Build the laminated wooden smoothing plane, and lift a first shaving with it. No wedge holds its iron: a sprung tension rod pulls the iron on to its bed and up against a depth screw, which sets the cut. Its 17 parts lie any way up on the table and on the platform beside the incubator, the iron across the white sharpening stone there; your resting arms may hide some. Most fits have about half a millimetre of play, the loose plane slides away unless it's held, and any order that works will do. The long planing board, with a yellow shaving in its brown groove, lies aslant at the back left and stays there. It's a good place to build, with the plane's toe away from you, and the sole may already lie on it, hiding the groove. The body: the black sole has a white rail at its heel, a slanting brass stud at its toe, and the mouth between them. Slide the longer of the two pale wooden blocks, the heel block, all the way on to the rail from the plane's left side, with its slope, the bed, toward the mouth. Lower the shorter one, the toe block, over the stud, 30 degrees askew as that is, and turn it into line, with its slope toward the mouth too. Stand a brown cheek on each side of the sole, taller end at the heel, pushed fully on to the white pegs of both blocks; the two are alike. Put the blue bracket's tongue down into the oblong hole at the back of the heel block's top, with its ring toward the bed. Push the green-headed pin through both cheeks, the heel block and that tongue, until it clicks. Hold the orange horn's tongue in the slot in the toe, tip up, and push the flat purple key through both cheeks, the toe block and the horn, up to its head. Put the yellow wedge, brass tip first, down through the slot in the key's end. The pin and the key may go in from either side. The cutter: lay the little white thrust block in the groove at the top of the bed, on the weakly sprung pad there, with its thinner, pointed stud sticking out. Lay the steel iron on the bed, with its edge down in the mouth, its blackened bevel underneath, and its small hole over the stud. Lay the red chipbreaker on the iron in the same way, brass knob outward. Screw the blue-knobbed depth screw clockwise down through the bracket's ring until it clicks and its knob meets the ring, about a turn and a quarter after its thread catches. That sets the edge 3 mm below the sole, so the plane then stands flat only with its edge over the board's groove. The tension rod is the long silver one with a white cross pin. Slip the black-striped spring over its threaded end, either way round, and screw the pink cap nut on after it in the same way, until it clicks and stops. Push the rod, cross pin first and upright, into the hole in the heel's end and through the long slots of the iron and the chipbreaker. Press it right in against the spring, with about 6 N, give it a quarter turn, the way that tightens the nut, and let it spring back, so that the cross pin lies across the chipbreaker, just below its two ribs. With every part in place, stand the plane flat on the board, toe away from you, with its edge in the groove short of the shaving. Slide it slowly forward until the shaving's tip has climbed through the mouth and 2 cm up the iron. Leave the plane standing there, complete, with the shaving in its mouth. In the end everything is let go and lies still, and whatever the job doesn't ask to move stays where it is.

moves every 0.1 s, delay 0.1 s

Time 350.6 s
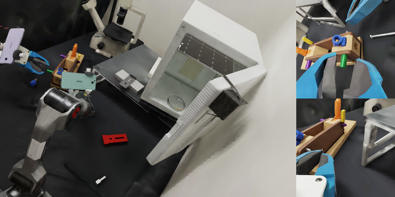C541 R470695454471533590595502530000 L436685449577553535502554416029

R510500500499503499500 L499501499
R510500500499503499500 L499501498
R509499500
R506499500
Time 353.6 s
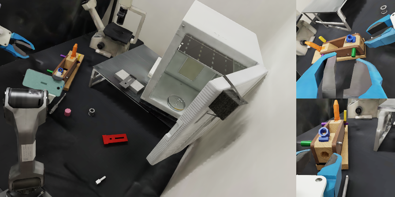C541 R451696444507525597600504491045 L420667449582548532505549413029

R496507506501500497500
R496507505
R496504504
R496505504
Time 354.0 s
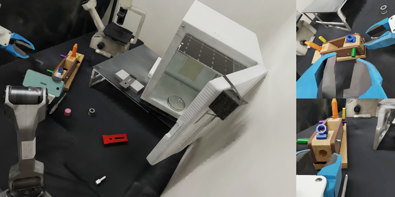C541 R451698446509525596599503490045 L420667449582548532505549413029

R496505505
R496504504501499498500
R496502503
R495500502
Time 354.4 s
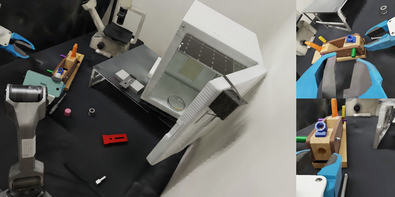C541 R451700447509526596599502490045 L420667449582548532505549413029

R496499501
R496499501
R496499501
R496500501
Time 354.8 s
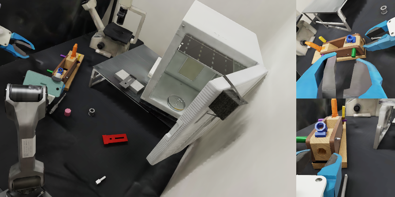C541 R451700447510525596599502490045 L420667449582548532505549413029

R496500500
R497500500
hold
hold
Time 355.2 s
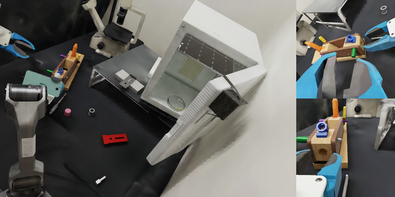C541 R451700447509524597600501490045 L420667449582548532505549413029

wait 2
R500500502
R499499504500499499500
R499499507
R499500510500498499500
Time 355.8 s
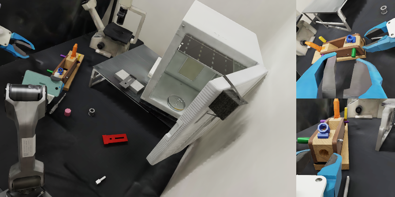C541 R449699448508523597600501492045 L420667449582548532505549413029

R501502507
R504504507
R506504507499499501500
R508504510499498501500
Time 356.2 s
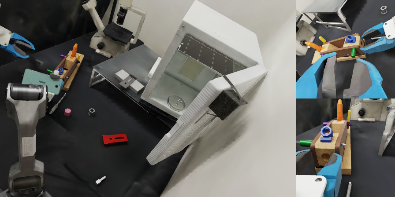C541 R449698450506522597600499494045 L420667449582548532505549413029

R509504511
R509504510498499501500
R508504510498499501500
R508504507
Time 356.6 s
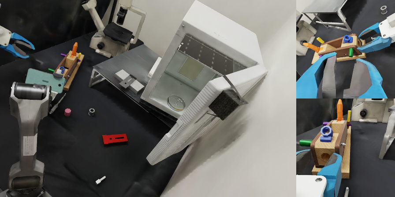C541 R450698453503522597600499497045 L420667449582548532505549413029

R508504507498499502500
R508503508
R508504507
R507503505499500501500
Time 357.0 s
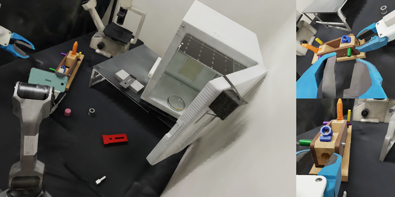C541 R451699456501523597600500499045 L420667449582548532505549413029

R507503504
R507503503
R506503503
R506503502
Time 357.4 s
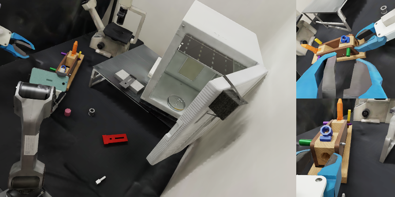C541 R451699456500523597600499500045 L420667449582548532505549413029

R506503502
R506503502
R506503502
R505503501
R504502500
R504502500
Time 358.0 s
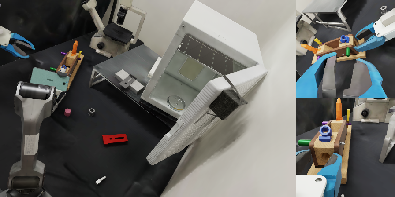C541 R452699457500523597600500500045 L420667449582548532505549413029

R503503500
R502502499
hold
R498498499
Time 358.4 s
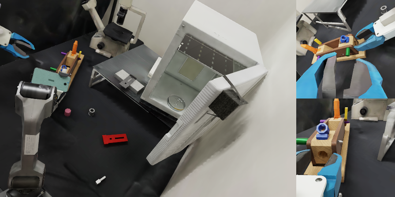C541 R453700457501524597600500499045 L420667449582548532505549413029

R498498499
R498498499
R498498499
R499498499
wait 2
R499497496
R499495493
R503492486500500498500
R507490481499501497500
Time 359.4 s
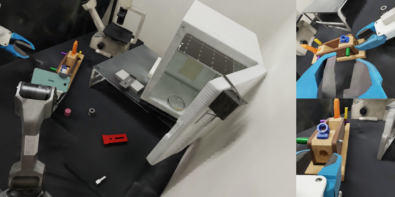C541 R453699455501524597600500499045 L420667449582548532505549413029

R518490480497502491500
R528493480495504486500
R536498480493504482495
R543501480491505480495
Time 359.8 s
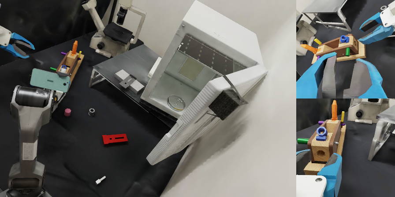C541 R459694448506526596599489496044 L420667449582548532505549413029

R535503485492504484500
R533503482491502484500
R534503478490502483500
R528503481491501486500
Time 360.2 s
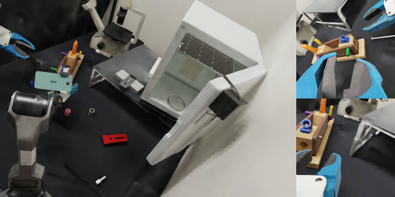C541 R470693443515531594596471495041 L420667449582548532505549413029

R529503478489500485495
R530503473488500484495
R523504477490499486500
R522505473489498485500
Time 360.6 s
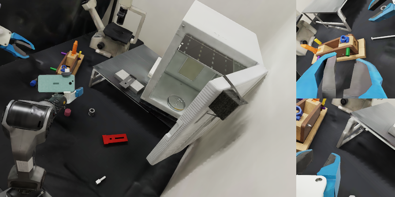C541 R479692436521538590589455498037 L420667449582548532505549413029

R523505469487496484500
R517504476489496487500
R514504474489494487500
R513504471488492485500
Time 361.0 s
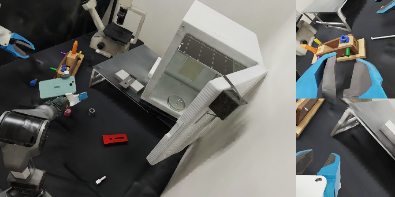C541 R485691428523543587582444507037 L420667449582548532505549413029

R516505471486490482500
R516507475485489481500
R519510481485488481500
R521509486486488480500
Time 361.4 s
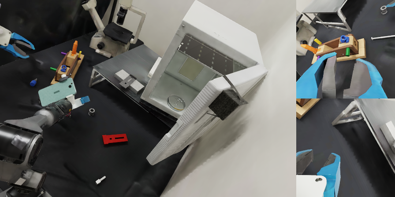C541 R490693419522551583569431524037 L420667449582548532505549413029

R523506490486487480500
R524503491486487479500
R525503489486486480500
R526505487485486480500
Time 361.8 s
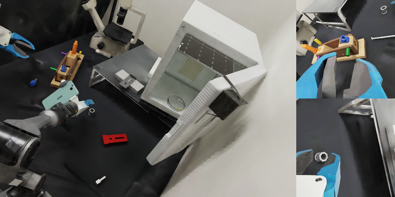C541 R498695416523558578550424542037 L420667449582548532505549413029

R527506485485486480500
R527506483484485481500
R527506481484485482500
R526506480483485483500
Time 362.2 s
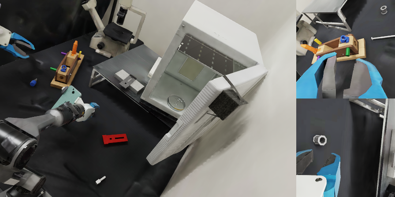C541 R507696410524565572527424559037 L420667449582548532505549413029

R526507478483485484500
R526507476482485484500
R527508473481483484500
R527509471481483485500
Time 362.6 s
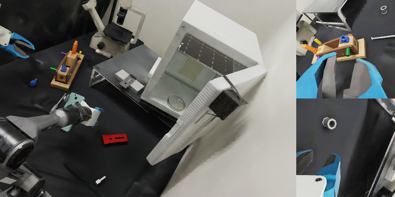C541 R515697403525572564506433574037 L420667449582548532505549413029

R526509468480483486500
R525508467480483487500
R524508464479483488500
R523508461479483489500
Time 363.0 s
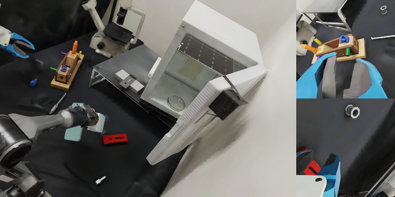C541 R523698393526580554484448584037 L420667449582548532505549413029

R522508458479482491500
R521507456479482492500
R514506469484487494500
R511506468485487496500
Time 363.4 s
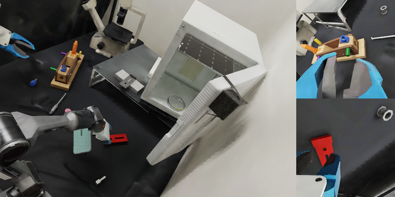C541 R529699381525587542465468588037 L420667449582548532505549413029

R512505463484487496500
R511504468486489497500
R509504464484488498500
R509504460483487499500
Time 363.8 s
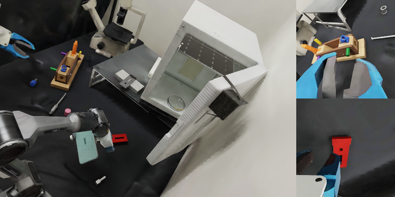C541 R532700372524591534455480587037 L420667449582548532505549413029

R508504464485488499500
R506504460485487500500
R504503458484487501500
R503502460485488502500
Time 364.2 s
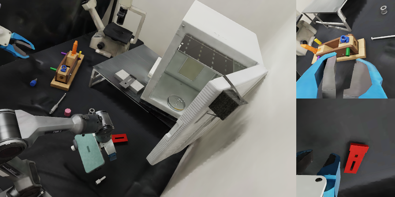C541 R535700361522595523444493582037 L420667449582548532505549413029

R501502462486489502500
R500502466488491503500
R499502470490492503500
R499501474491494503500
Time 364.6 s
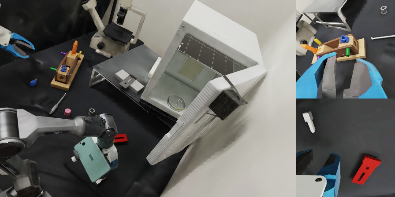C541 R535700351519597514436501576037 L420667449582548532505549413029

R499501478492495503500
R499501483494496502500
R499501485494496502500
R499502485495497502500
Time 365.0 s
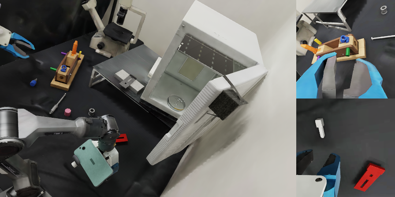C541 R535700347517598511432504573037 L420667449582548532505549413029

R499501484495497503500
R499501484495497503500
R498501485495497503500
R498501488496498502500
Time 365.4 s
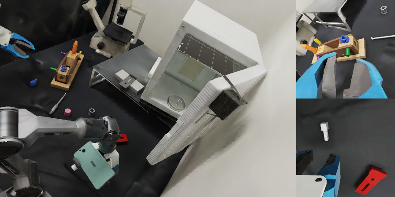C541 R535699344516598508430505571037 L420667449582548532505549413029

R499502491496498502500
R499502493497499502500
R499501494497499502500
R499501494498499502500
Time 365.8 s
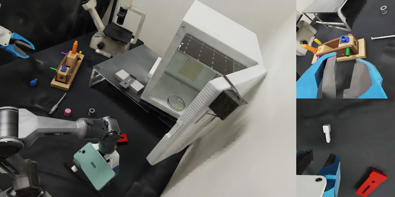C541 R535699343515599507430506571037 L420667449582548532505549413029

R499502494
R499502495
R500501497
R500500498
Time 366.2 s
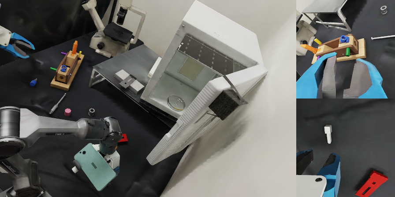C541 R535700342514599506429506570037 L420667449582548532505549413029

hold
hold
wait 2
R499509499498500503500
R497519498497501507500
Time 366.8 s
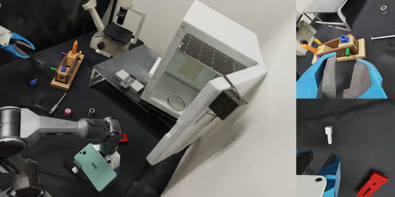C541 R535700341513599506429506570037 L420667449582548532505549413029

R496528497496501510500
R495532497495501511500
R496528497497501508500
R498523498498501504500
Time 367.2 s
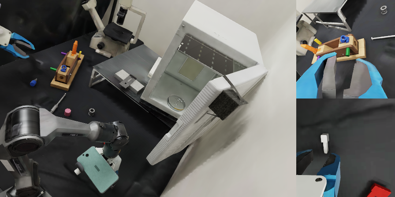C541 R533710340501600500428501570037 L420667449582548532505549413029

R500518499
R500517499
R500511499
R500507499
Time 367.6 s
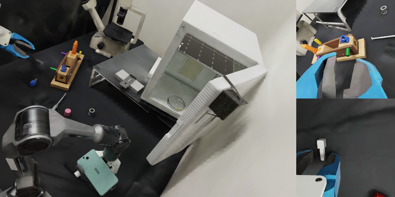C541 R532714340500600499428500570037 L420667449582548532505549413029

R500504500500501499463
R499503500500501499463
R499503500500500500479
R499502500501500500494
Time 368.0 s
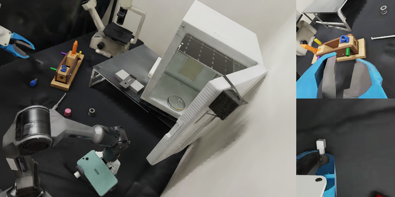C541 R532715339500600499429501570007 L420667449582548532505549413029

R498502500500500500494
R499502500500501500494
R499493500
R498484500
R499476500501500498494
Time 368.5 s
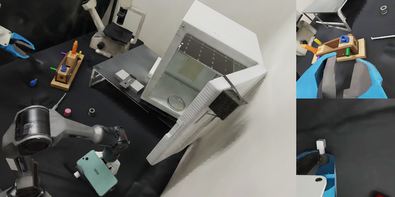C541 R532714339500600499429501570007 L420667449582548532505549413029

R500469501502500495494
R501475501502499496494
R501484501
R501490501
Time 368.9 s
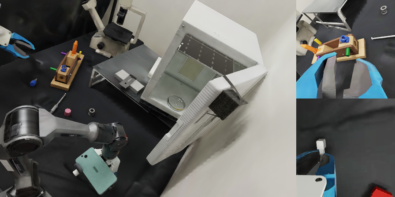C541 R532708339504600501429502570007 L420667449582548532505549413029

R501492501
R501493501
R501494501
R500497501
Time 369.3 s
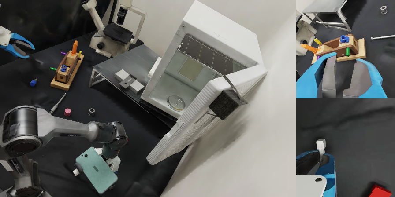C541 R533707339504600501429502570007 L420667449582548532505549413029

R500498501
hold
hold
hold
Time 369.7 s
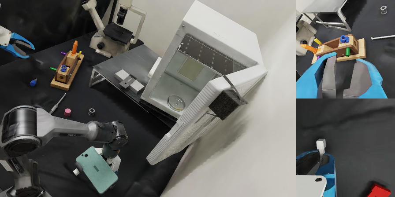C541 R533706339504600501429502570007 L420667449582548532505549413029

hold
R501496507501499498494 L491500508500497500500
R501493514501498497494 L483500516500493499500
R501486526502495494494 L475500522500490499500
R500481535503493492494 L472500524499489499500
R500481533503493492494 L474500522500490500500
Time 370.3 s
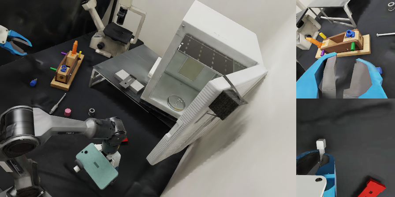C541 R532703346509600504425504566007 L413667455579547539514548414029

R498480533503493492494 L477500517500491500500
R497479534504493492494 L479500515500492500500
R495478536504493492494 L480500515500493500500
R494479537505493493494 L485500511500495500500
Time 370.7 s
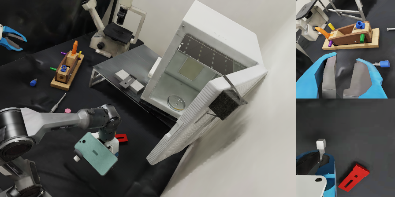C541 R531696358516598510420507560007 L406667460575547546522548415029

R494480538505493493494 L492500506
R495481537504493493494 L497500502
R497483539504493494494
R499485542505494494494
